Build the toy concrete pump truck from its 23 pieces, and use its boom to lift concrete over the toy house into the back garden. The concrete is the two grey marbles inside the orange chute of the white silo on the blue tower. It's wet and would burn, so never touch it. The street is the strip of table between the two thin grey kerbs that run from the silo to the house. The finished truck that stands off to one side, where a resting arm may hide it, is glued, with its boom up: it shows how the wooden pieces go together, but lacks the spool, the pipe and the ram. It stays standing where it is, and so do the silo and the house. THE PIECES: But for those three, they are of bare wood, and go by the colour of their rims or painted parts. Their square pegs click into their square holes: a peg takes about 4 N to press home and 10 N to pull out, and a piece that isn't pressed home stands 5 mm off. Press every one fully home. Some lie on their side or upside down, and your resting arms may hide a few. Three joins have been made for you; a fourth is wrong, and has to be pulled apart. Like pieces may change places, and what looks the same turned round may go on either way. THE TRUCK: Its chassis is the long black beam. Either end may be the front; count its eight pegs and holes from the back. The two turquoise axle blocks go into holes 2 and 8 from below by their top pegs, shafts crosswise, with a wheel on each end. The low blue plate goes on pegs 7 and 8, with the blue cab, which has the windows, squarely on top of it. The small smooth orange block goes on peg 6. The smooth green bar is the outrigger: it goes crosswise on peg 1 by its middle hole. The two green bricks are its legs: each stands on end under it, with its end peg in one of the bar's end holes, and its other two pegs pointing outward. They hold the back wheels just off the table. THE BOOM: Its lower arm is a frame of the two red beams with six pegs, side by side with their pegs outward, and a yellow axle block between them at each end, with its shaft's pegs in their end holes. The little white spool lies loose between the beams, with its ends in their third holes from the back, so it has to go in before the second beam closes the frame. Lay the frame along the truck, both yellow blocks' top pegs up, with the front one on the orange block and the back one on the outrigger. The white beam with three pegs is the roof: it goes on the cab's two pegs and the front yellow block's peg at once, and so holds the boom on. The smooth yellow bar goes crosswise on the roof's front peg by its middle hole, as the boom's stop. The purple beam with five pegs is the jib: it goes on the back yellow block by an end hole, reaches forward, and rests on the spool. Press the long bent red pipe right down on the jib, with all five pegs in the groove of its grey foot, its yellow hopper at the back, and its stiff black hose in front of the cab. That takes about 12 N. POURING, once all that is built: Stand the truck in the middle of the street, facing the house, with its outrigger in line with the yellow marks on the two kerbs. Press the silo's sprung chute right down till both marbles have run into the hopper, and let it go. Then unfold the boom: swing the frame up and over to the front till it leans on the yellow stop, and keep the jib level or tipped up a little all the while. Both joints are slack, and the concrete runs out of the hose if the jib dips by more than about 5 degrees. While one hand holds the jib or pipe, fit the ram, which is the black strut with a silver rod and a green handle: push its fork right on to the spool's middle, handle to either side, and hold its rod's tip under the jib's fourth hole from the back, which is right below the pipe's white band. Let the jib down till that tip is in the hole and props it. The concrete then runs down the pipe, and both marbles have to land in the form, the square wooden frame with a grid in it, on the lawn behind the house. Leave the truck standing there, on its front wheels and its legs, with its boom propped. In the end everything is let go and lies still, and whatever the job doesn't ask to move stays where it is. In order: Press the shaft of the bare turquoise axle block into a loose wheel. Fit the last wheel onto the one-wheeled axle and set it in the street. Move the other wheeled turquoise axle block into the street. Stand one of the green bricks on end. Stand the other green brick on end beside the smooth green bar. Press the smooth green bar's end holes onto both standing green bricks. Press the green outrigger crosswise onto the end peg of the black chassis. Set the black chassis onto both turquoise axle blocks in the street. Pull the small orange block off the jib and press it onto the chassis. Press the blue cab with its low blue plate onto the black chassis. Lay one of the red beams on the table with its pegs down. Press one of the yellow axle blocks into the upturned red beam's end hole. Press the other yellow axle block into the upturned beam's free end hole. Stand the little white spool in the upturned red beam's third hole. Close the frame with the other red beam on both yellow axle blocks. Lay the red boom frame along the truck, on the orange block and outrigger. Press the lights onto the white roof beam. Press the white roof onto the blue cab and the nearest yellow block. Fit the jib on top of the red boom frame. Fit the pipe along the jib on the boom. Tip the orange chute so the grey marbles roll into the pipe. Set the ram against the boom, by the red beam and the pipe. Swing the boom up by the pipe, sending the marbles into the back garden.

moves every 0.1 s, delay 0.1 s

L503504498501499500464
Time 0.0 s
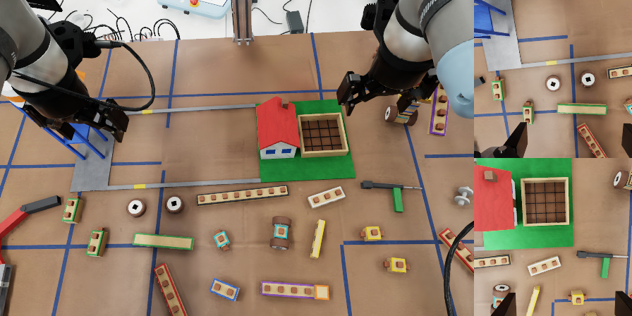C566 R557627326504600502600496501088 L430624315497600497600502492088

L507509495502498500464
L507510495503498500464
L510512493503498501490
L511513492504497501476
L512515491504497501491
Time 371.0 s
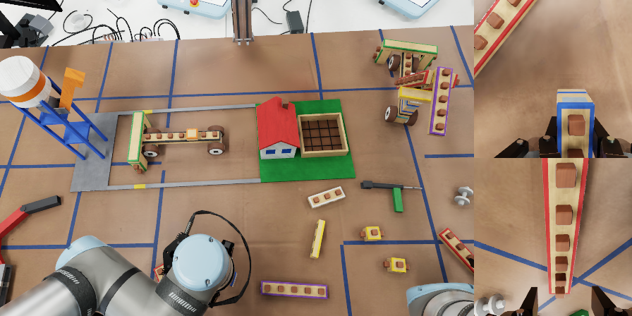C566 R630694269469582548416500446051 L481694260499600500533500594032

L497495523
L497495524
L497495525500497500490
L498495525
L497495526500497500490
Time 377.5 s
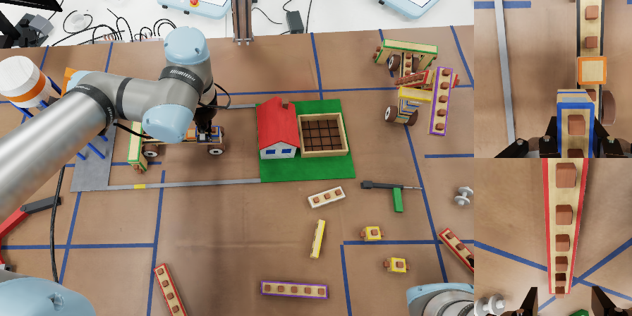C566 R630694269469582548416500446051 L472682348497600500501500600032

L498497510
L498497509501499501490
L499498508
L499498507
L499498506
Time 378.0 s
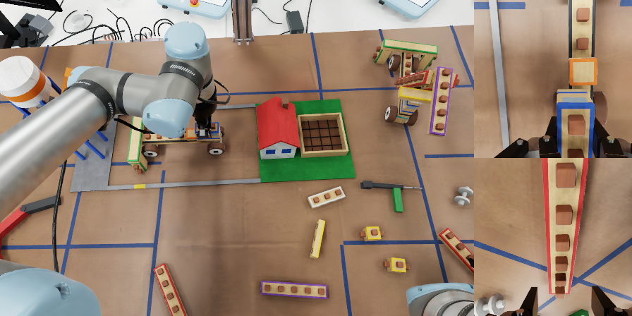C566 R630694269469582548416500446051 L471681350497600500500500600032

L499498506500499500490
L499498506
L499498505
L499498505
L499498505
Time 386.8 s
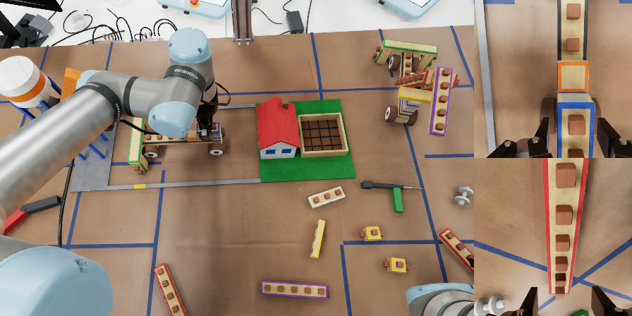C566 R630695269469582548416500446051 L471687353497600500498500600048

R497509505 L500481501
R496510506 L500479501
R496510506 L501480501
R496510505 L501481501
R497508504 L501484501
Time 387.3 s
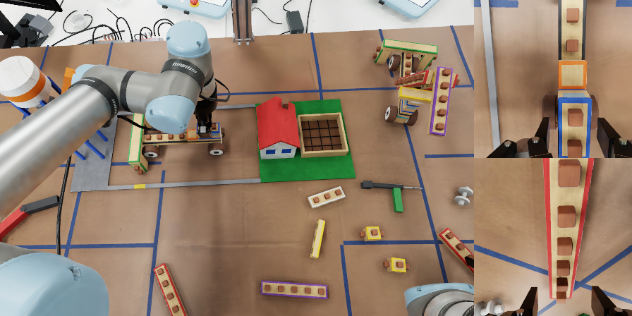C566 R630697271469582548416500446051 L471683353497600500498500600048

R497508504 L501487501
R497508505 L501488501
R496508505 L501490500
R496508505 L501490500
R496508505 L501491500
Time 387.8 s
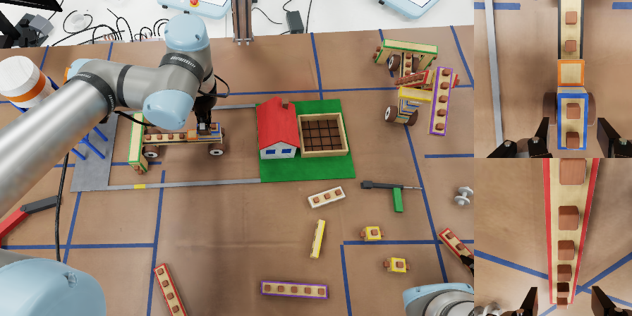C566 R629699272469582548416500446051 L471680353497600500498500600048

R497507505 L501492500
R497506504 L500493501
R497505504 L500494501
R497505503 L500495501
R498505503 L500496501
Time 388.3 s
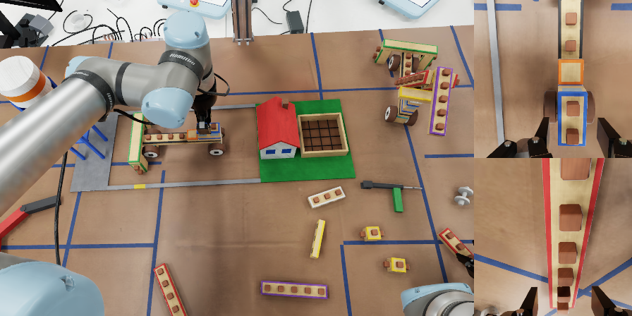C566 R628701273469582548416500446051 L471678353497600500498500600048

R498504503 L500496500
R498504503 L500497500
R498504503 L500498500
R498504502
R498504502
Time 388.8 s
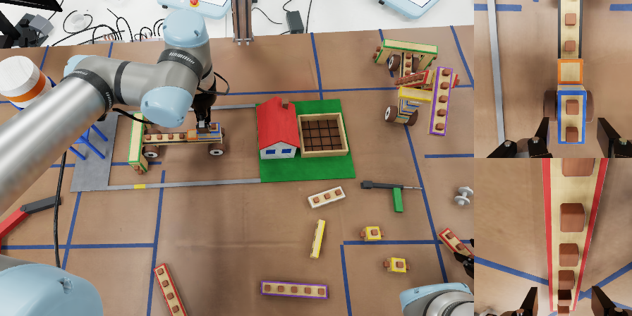C566 R628703274469582548416500446051 L471677353497600500498500600048

R498504502
R498503502
R498503502
R498503502
R498503503
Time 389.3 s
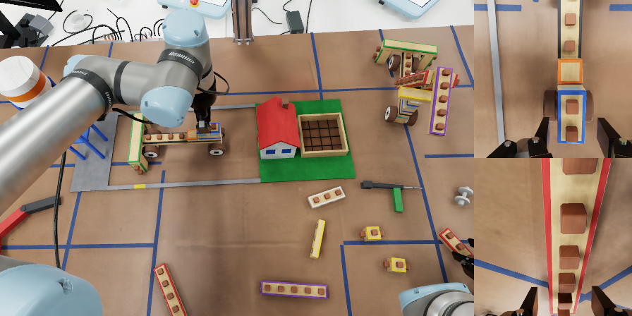C566 R628704274469582548416500446051 L471677353497600500498500600048

R498504503
R498503502
R498502501
R498501501
hold
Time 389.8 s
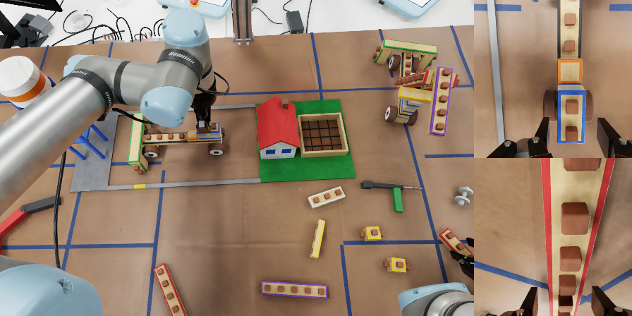C566 R627705275469582548416500446051 L471677353497600500498500600048

R499500501501501500460
R499500500501501500460
R500500500501501500460
hold
R501500500500500500462
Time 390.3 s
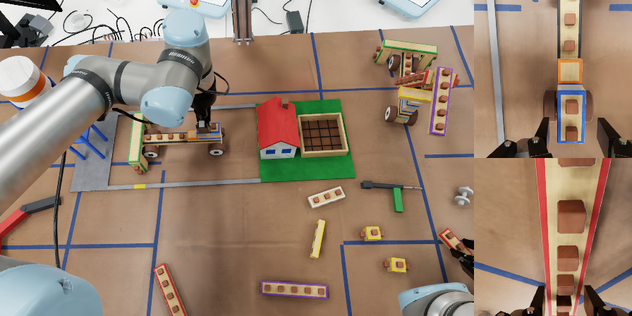C566 R627705275470582549415500447035 L471677353497600500498500600048

R501500500500500500469
R501500500500500500469
R500500500500500500469
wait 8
R500495500
R500489500
R498484501498500500490
R495481501
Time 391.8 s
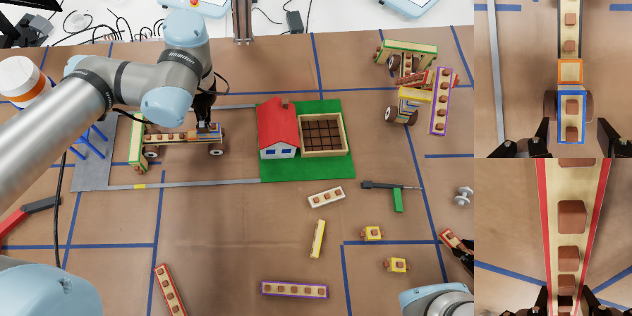C566 R627704275470582549415500447031 L471677353497600500498500600048

R492479501496500499490
R490480501496501499490
R487483502494501499490
R484486503493502499490
R481489504491502499490
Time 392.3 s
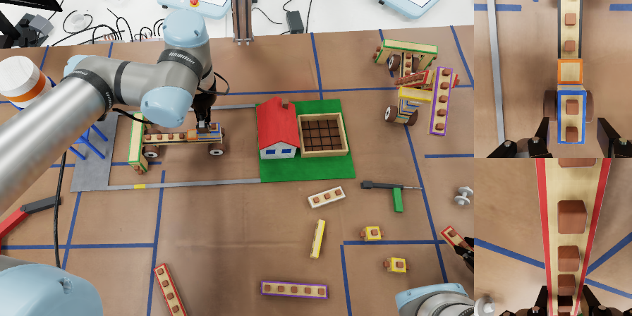C566 R624698276470584546415499448031 L471677353497600500498500600048

R479490504490502499490
R478491504490502499490
R478492504490502499490
R478493504490503499490
R477493504490503499490
